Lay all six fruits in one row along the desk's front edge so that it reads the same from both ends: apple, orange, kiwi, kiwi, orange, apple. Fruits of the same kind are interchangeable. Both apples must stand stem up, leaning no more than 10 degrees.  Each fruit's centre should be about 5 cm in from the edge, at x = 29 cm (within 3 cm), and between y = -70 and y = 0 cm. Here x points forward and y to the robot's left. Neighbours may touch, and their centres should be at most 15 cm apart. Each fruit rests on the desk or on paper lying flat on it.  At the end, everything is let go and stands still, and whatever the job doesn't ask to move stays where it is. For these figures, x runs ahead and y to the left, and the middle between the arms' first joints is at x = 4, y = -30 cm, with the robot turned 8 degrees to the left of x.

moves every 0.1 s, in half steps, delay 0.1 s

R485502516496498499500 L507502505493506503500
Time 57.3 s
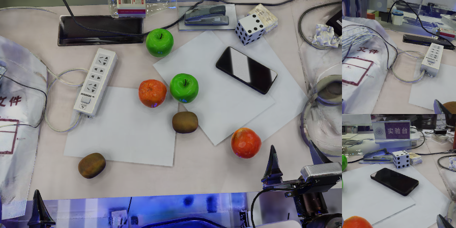C573 R571657278488512599599504512084 L421656252488515598598489514084

R471502530494496497500 L517506509485510508500
R448492558491494494500 L530504517473522518500
R429478584489492494500 L537504522462530524500
R414472601489488494500 L543510523453538529500
R410478605487488494500 L547514524448542530500
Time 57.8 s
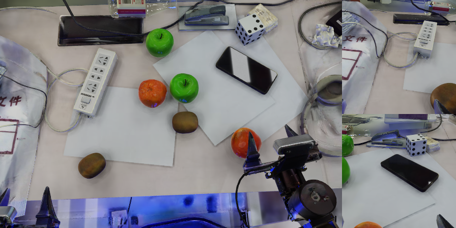C573 R556661292480531593598500521084 L427658256501539592600502498084

R408488604481488493500 L549518522446544530500
R408496602477486492500 L547518520446544530500
R409504598473486490500 L545520520446542530500
R405510596471484489500 L544520517446542532500
R405512594471484489500 L542520515444542531500
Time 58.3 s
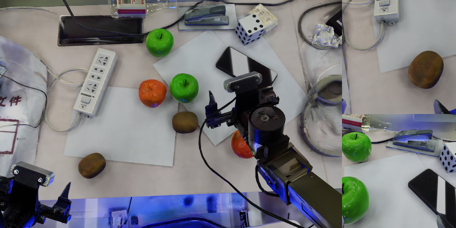C573 R533661318473550582595498532084 L438662263515577562591514460084

R406512592469484489500 L540518513444542531500
R408512592470484487500 L539518510444542531500
R408514590470482487500 L537518508442540531500
R418514578470484487500 L532516505447536528500
R426514567471486489500 L526514500451534524500
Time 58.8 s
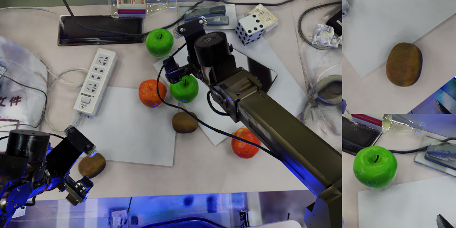C573 R509664343468569565590499545084 L448665269508598519570508429084

R448510544479490490500 L519510495465526518500
R467508527485492493500 L513506494473518514500
R486502510492496497500 L505500493485510508500
R496498499 L500498490493504503500
R500494498 L498498489
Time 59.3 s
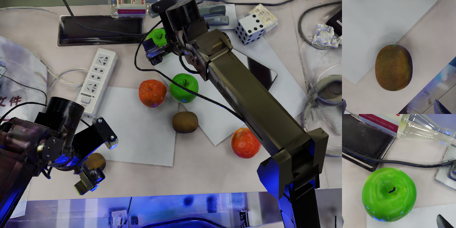C573 R501666350468576556587501549084 L452667270501600502560501420084

R500492500 L497498491
R500492500 L497496491
R502492500 L497496493
R502494500 L499496494
R500494500 L499498496
R498494500
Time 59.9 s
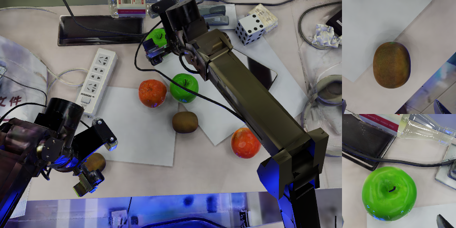C573 R501666350468577556587500549084 L452667269501600501560500420084

R500494500
hold
hold
R493510507 L500518500500500500492
R483524515 L502536502500500500492
R475556530 L503568507
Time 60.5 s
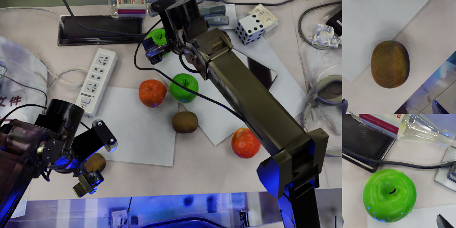C573 R500666351467576557587500549084 L451669268500600500559500420077

R469584538 L502592512
R476576533 L502586512
R486556526 L502564512
R490528521 L502540512
R493520517 L503528509
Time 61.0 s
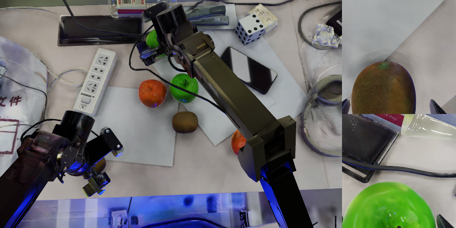C573 R495681357468577555587500550084 L452686269500600500559500419077

R496514510 L501516506
R499510506 L499510504
R501506504 L499506504
R501506504 L500504502
R501506504 L500504502
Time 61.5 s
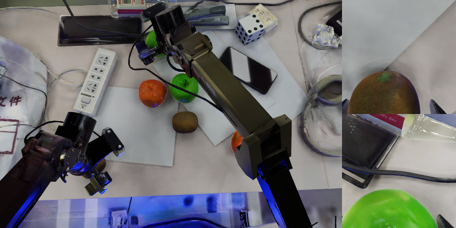C573 R495682358467576556587500550084 L452687269501600501559500419077

R500506502 L500504502
L500504502
hold
hold
hold
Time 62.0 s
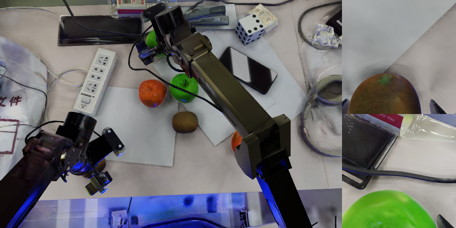C573 R495683358468576556587500549084 L452688269501600501559500419077

hold
R500500500500500500460 L500500500500500500460
R500498500500500500460 L500500500500500500460
R500498500500500500460 L500500500500500500460
R500498500500500500460 L500500500500500500460
R500476498500500500460 L500500500500500500460
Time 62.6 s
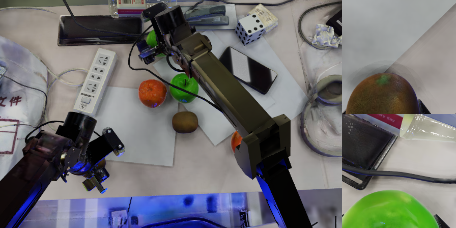C573 R495683359468576556587500549078 L452688269501600501559500419052

R500456498500502500490 L500500500500500500460
R524428476498506500490
R547414451498510498490
R571418425500514498490
R585426413504516503490
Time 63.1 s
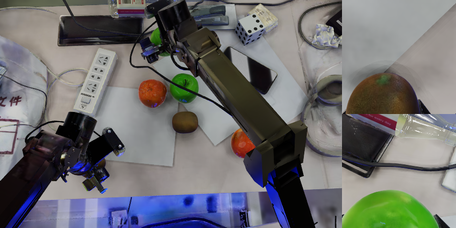C573 R502669350472578556589499545078 L452688269501600501559500419052

R592450408504516503490
R598464409504518503490
R600468407504518503490 L500480500
R599468407506518503490 L502460498
R599470407506516501490 L540438492500506500490
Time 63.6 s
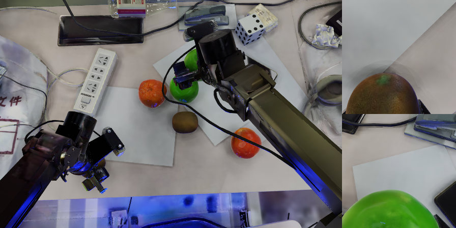C573 R525660325479577560594500533078 L452685270501600500559500419052

R599474405504516501490 L575424486500512500490
R599476403502516500490 L615444478498516500490
R600478399500518500490 L628468473498514502490
R600484397498518500490 L634496472496512501490
R602486397496516499490 L632506473498510502490
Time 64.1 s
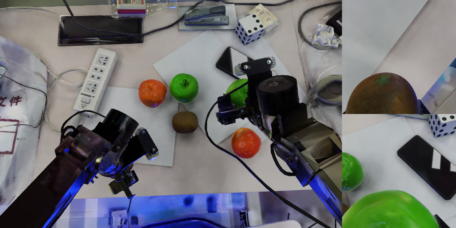C573 R549652302487575565598500520078 L478675267500600501547501412052

R600490395496516497490 L617528479500510500490
R597492392496514497490 L604546483500510500490
R595514392494512499490 L560554492
R595532394494512499490 L526550500
R573576413494510499490 L505534505
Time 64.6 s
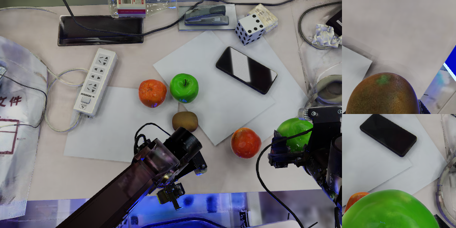C573 R574650277497574567600501504078 L498685262500600500540500408052

R552610434494508499490 L503524505
R524628465496508499490 L502510502
R506622491500508500490 L502506502
R501590504504506501490 L504504503
R503562507504506499490 L504504503
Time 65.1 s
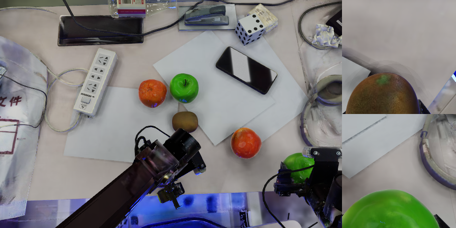C573 R581678267502576564600500496078 L498688263500600500540500408052

R501536508 L502506502
R501528504 L502506502
R502514502 L504504503
R502508500 L502504502
R500508498 L502504502
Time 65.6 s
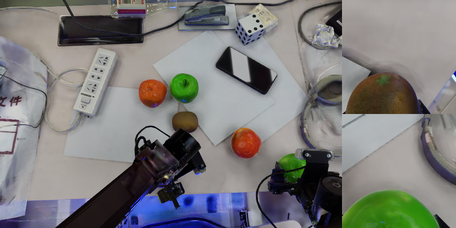C573 R581683269504575567600500495078 L498688263500600500540500408052

R500506498 L502506502
R500506498 L502506502
R501508496 L504504503
R499506496 L502504502
R499506496 L502504502
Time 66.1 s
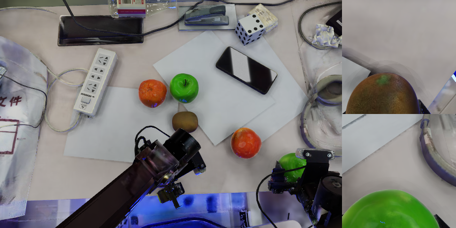C573 R581683269504574567600500495078 L498688263500600500540500408052

R499506496 L504504503
R499506496 L502504502
R499506496 L502506502
R499506496 L504504503
R499504496 L502504502
R501504496498500502514 L502504502500500500533
R501504496498500502508 L502504502500500500533
R499486494498500502506 L502484500500500500526
R500454500 L500460500500500500507
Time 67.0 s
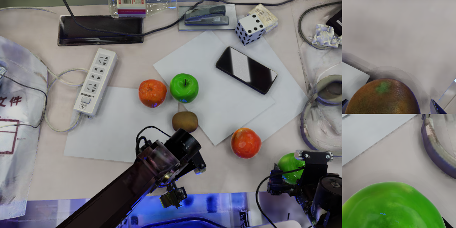C573 R581685267503577564600500495083 L498689263500600500540500409083

R493414503499490496500 L498418502502496498500
R484392497489480494500 L495386505507492495500
R453410515474462488500 L487384542514480490500
R426442530460448483500 L477402577516472486500
R416472543457444481500 L466442608517468485500
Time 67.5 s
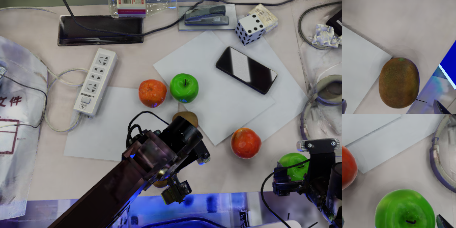C573 R572666269495587549598496518083 L498667272507599509550505413083

R417482549459446481500 L464470622517468485500
R423488548464450484500 L469492627519470485500
R430492543468456487500 L474494632521470483500
R446492530477468490500 L480492618519474483500
R462494522485478493500 L480492606517476483500
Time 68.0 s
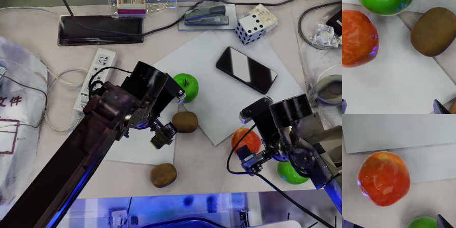C573 R555665279495598517584495554083 L490665303513595527571510430083

R482492513494488499500 L490492573512484488500
R493492507 L495492552508490491500
R497490504 L502492523505496495500
R499490508 L501492504
R499490508 L502492500
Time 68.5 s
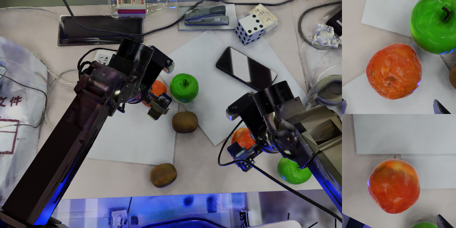C573 R553665280496599513581496559083 L487666314515593533577510437083

R499490508 L504488501
R497494506 L504488501
R497496504 L504488501
R499496504 L504488501
R499498504 L502490500
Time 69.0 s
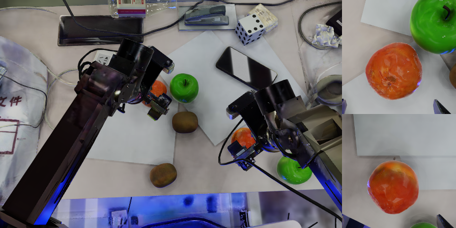C573 R553664281495599514581496559083 L487666314515593534577510437083

L502492500
L500496500
hold
hold
hold
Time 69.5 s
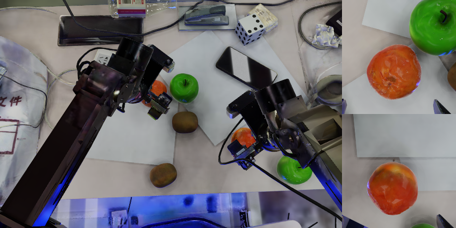C573 R553664281495599514581496559083 L488665314516593534577510437083

hold
R500518500 L505516505
R499534504 L511530510
R499566508 L515562519
R498590512 L518592525
R498582512 L513586522
R496560512 L509564518
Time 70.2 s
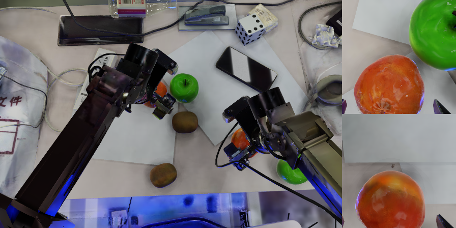C573 R553679282495599513581496559083 L490678317516593534577509437083

R496538510 L506538513
R497528506 L505530509
R500516502 L502524502
R500508498 L500516502
R501506496 L500512500
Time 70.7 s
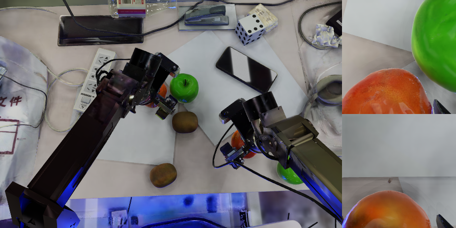C573 R552684284494599515581496559083 L491682319516592535577510437083

R500506498 L500512500
R500504498 L500510500
R501504496 L500510500
R501504496 L500508500
R500504498
hold
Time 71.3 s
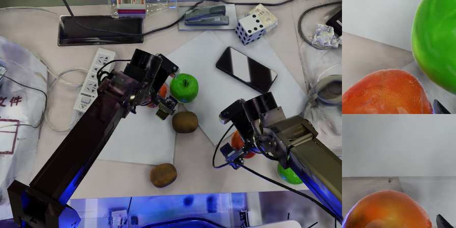C573 R552685283495599515581496559083 L491683319516593534577510437083

hold
hold
hold
R500500500500500500460 L500500500500500500460
R500498500500500500460 L500500500500500500460
R500498500500500500460 L498500500500500500460
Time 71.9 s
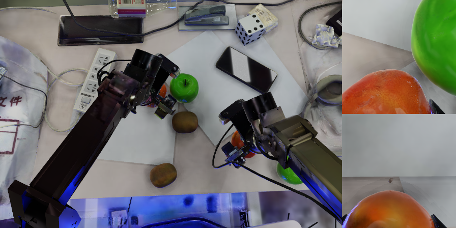C573 R552685283494599514581496559072 L491683319516593534577510437073

R500498500500500500460 L498498500500500500460
R500482498500500500460 L494480499500500500460
R500466498500500500460 L488462496
R504454462502482500490 L472440463498502500490
R510450427500462500490 L457424428500504500490
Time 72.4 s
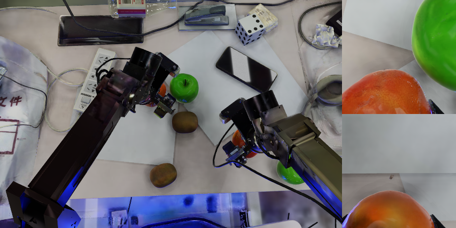C573 R552680282494599516579495561071 L489680316515593533577509437073

R511486407498452498490 L454434397502506500490
R511526407496450497490 L460456384504506499490
R507544442498466500490 L466482373502508498490
R501542484502482502490 L468488373502508498490
R495530505504494503490 L468498375504506499490
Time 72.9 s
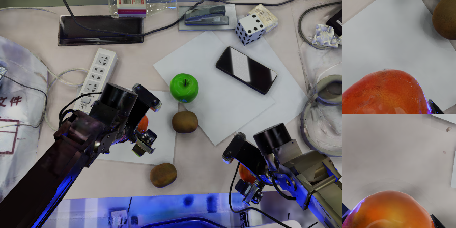C573 R555683265490599511558496582071 L479670287517593532575509434073

R497522506 L468508375504506499490
R497510504 L473536396502506498490
R497508504 L477558417
R500508502 L489560458
R500508502 L500550490
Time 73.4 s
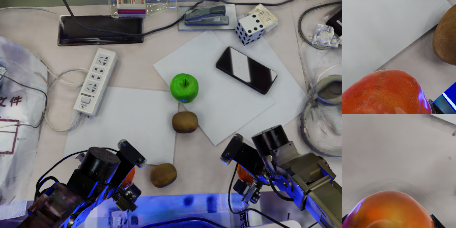C573 R554685266490599512557496582071 L472679262518594531572509431073

R500508502 L505532509507500497490
R500508502 L501526504
R500508502 L500512502
R500508502 L500506500
R500508502
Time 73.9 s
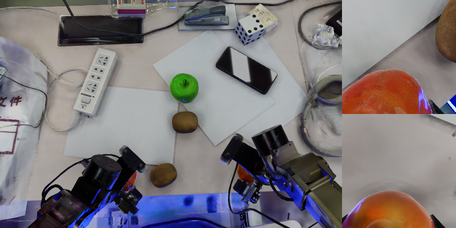C573 R554685266490599512557496582071 L473684263519592533572510432073

R500506502 L498504498
R500506502 L498504498
R500506500 L498504498
R500506500
R500506502
R500506500
R500506500
R500506500500500500515 L500500500498500500514
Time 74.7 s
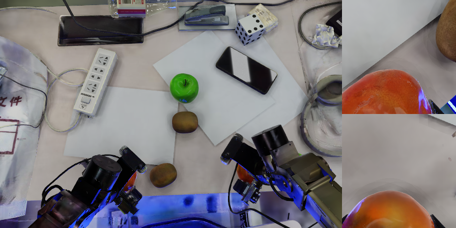C573 R554685266490599512557496582071 L473684263519592533572510432073

R500506500500500500515 L500498500500500500512
R500490500500500500512 L498476498500500500510
R500466500 L496454497
R502424498 L505412507501498496500
R505394495 L510384514501496494500
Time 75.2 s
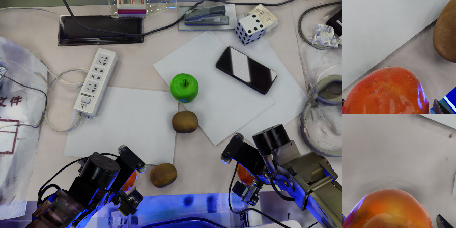C573 R554680266489599513557496582083 L473676264520592534572510432083

R506388491 L538406553504492490500
R506398487 L563444585502488488500
R504428488 L579482608502486488500
R501452494 L583494613502486486500
R501478494 L584498619505486485500
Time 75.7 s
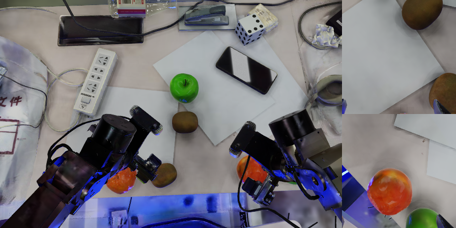C573 R554658267489599513557495582083 L488663286524589540578507438083

R501490496 L585496622507486483500
R501496496 L581494613507488483500
R500496498 L574496602507490485500
R500496498 L553498570502492490500
R500496498 L535500544499494494500
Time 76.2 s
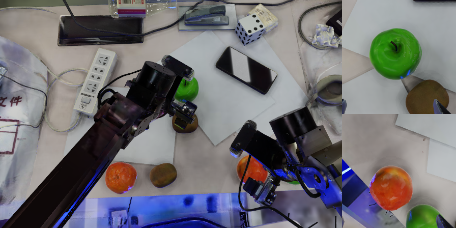C573 R554657266490599512557496582083 L506664313529583548584502446083

L515498517
L505496505
L500496498
L502496498
hold
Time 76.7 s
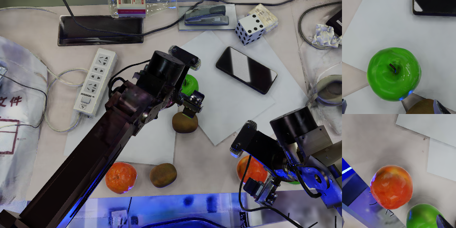C573 R554657266490599512557496582083 L507664315529583547585500447083

hold
L509512506
L516526515
L524558526
L528576537
L523566532
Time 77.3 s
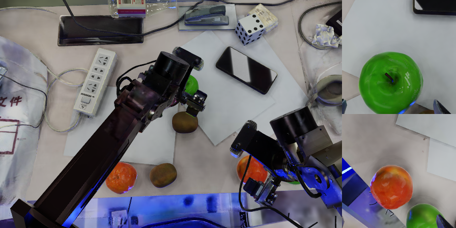C573 R554657266490599512557496582083 L511674319529584546585500447083

L516548525
L513522518
L510512516
L505504509
L503498507
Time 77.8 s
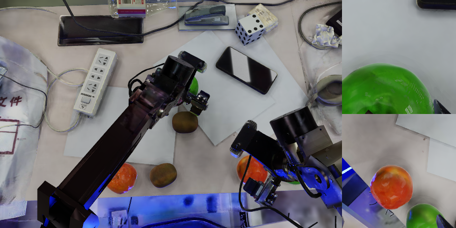C573 R554657266490599512557496582083 L513683322529584546585500447083

L503496505
L501496504
L501498504
L501498504
hold
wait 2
